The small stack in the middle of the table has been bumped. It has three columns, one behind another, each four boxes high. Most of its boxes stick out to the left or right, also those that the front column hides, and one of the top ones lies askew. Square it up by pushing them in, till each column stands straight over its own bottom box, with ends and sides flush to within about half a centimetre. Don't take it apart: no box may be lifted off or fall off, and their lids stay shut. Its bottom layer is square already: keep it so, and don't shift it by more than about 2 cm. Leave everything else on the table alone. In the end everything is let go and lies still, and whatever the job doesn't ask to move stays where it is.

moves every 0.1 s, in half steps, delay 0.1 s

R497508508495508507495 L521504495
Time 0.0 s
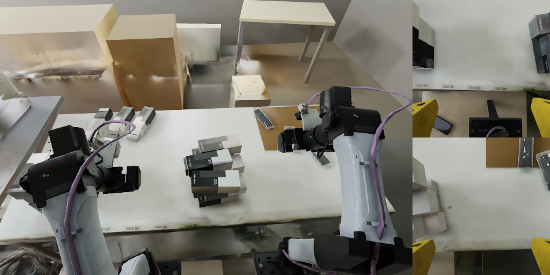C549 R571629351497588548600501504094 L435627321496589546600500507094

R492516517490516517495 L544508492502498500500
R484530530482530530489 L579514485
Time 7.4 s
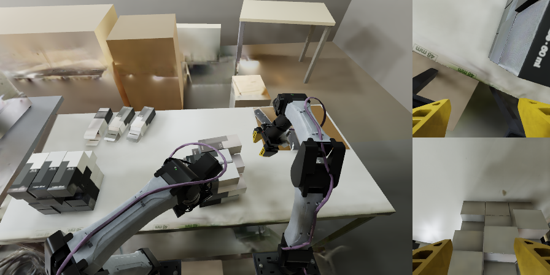C549 R550666377461592495522505403060 L483658320500597525580485558066

R478530495492502497500 L398524534467434463495
R478530497492502497500 L416528551469440461500
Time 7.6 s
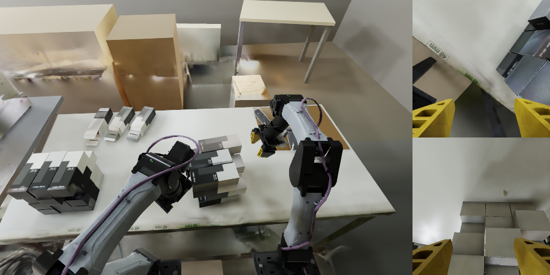C549 R548667377462592495522504403060 L468659324504598518557483581060

R478530497492502497500 L447534575471442460500
R478532495492502497500 L468528596476442458500
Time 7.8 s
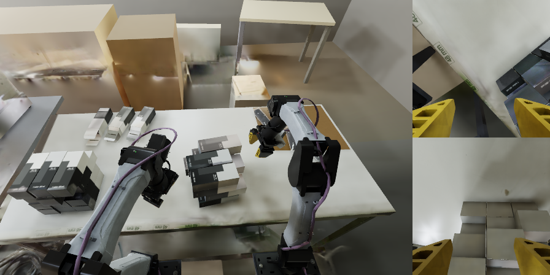C549 R546669378462592494522503403060 L460663329509599509539488591060

R479532491492502497500 L498528613482438457500
R479532491492502497500 L518530618484432457500
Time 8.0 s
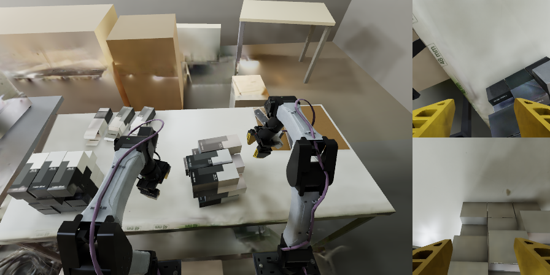C549 R544670378463593494522502403060 L457666339517598506524490597060

R479532491492502497500 L551538610482424457500
R479530493492502497500 L575542601480420457500
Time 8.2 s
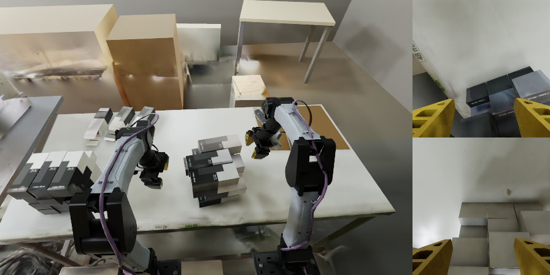C549 R543672378464593493523501403060 L459669349525597506507492599060

R483528492492502497500 L581536570484438467500
R487526490492502499500 L578526545489460478500
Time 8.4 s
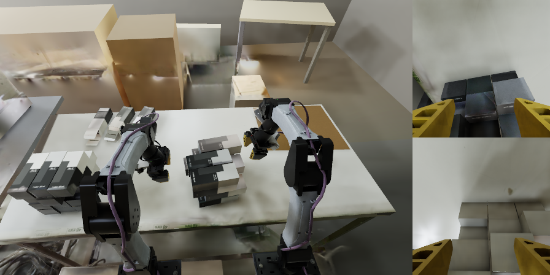C549 R541673378464593493523501403060 L462673354530595507493495600060

R493522489494502499500 L558508520494478487500
R497518490494502499500 L535500509495486491500
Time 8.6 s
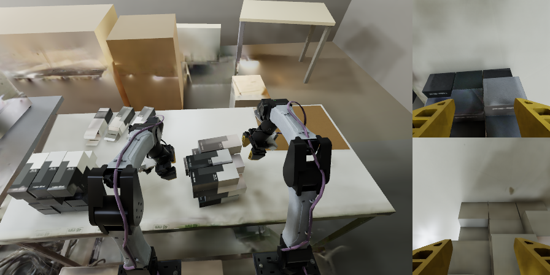C549 R541674378464593492522500403060 L469675358534594508484498599060

R497514490 L518498501495490493500
R497512490 L513500494495492493500
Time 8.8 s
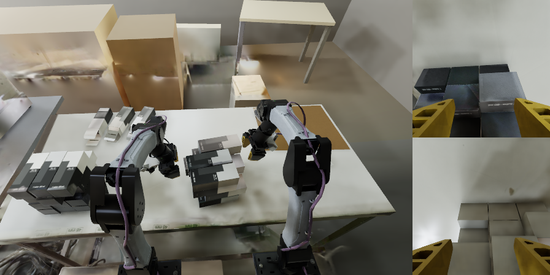C549 R541674378464593492522500402060 L470675359534594509481497598060

R497512490 L513502492495494495500
R497512490 L512502490495496495500
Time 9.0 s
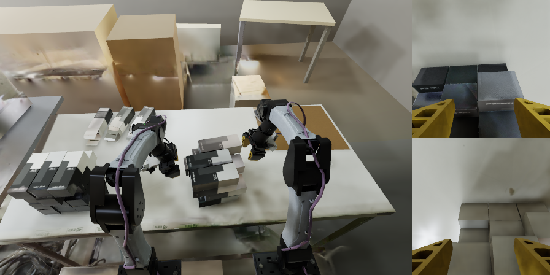C549 R541674378464593492522500402060 L470675360535593510480497598060

R497508490 L510502489494498497500
R499506494 L510504489494500497500
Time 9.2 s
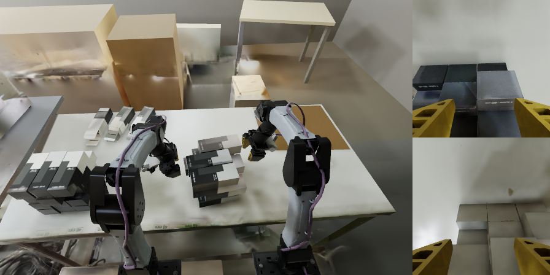C549 R540675377464593491522499402060 L470675360535593510479498598060

R499502496 L508504489
L503504490
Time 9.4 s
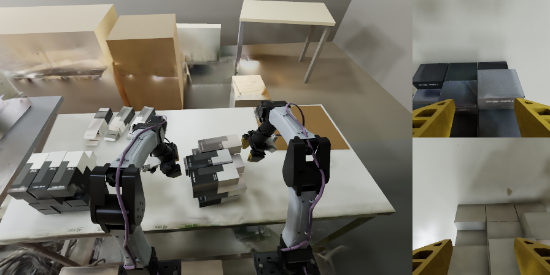C549 R540676377464593490522498402060 L471674359536593510479498598060

L499504490
L499504492
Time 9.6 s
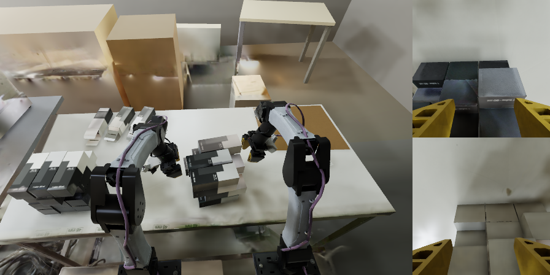C549 R540676377464593490522498402060 L471674359536593509479499598060

L499504494
L499504496
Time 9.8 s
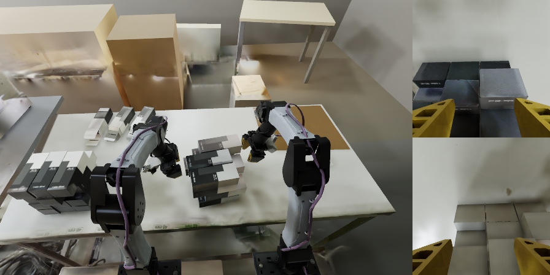C549 R540676377464593490522498402060 L471675359536593508479500598060

L498502498
hold
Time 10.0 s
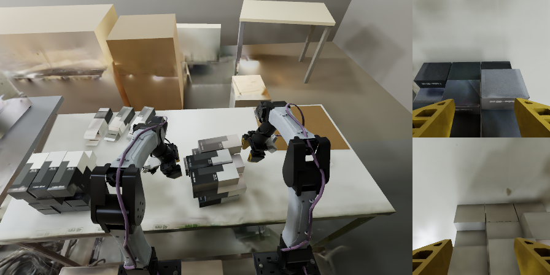C549 R540676377464593490522498402060 L471675358536593508479500598060

hold
hold
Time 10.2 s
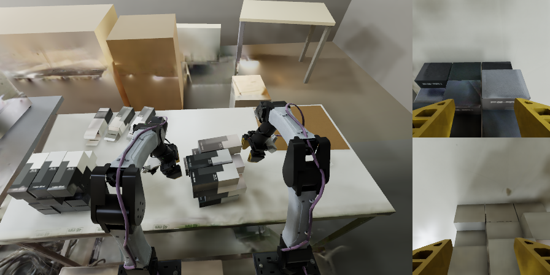C549 R540676377464593490522498402060 L471675358536593508479500598060

hold
R482502496 L512502504
R465506491 L525504508501500504500
R451504489 L535504511
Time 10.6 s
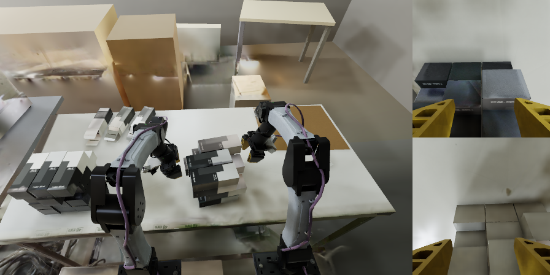C549 R538677376465593489522496403060 L473675358536593507480501598060

R445496490 L538502516
R446488494506502503500 L535498521506496503500
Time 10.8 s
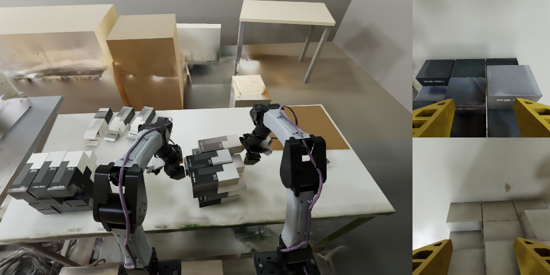C549 R533679374465593487524495403060 L477676357536593504482502598060

R449484493508504503500 L533494527508494503500
R443478490507502509500 L536490529510494501500
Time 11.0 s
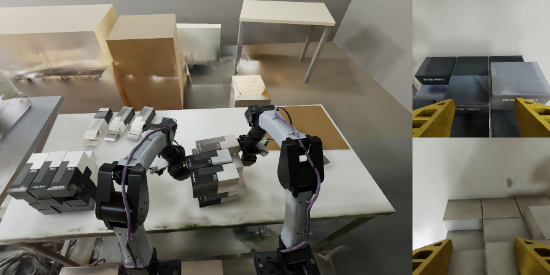C549 R531680373467593487523495403060 L479677357535593504481503598060

R433474487506500515500 L540488532510496499500
R429472488505498521500 L540488532511498493500
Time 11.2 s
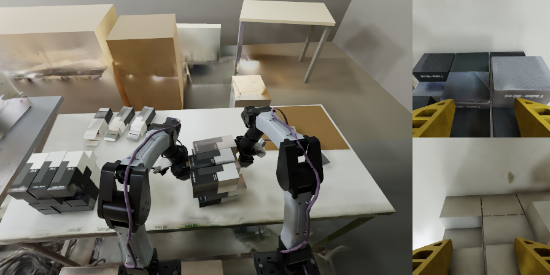C549 R528680373467593487523495403060 L481677357535593504481503598060

R427472486502498529500 L542488532514500488500
R437472489502496527500 L532488529514500490500
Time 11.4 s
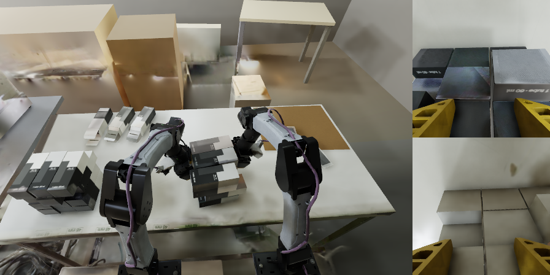C549 R526680372466593488522496403060 L483677358535593504481503598060

R439470489502494527500 L531486527512502490500
R484470502504496513500 L495486520511500495500
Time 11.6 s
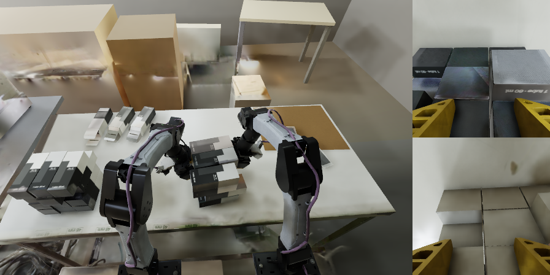C549 R526680372465593488522496402060 L483677358535593504480503598060

R525472512504500503500 L462486513508498503500
R530486514 L430500506508498501500
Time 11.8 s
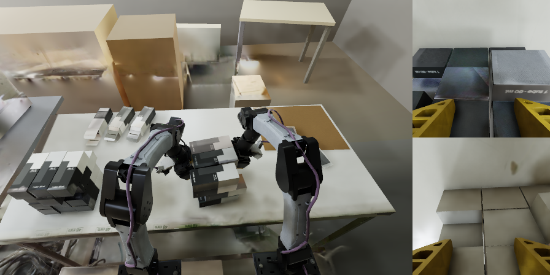C549 R526680372465593488522496403060 L483677358535593505480503598060

R530500514 L403514500508498501500
R521538511 L423546499508500501500
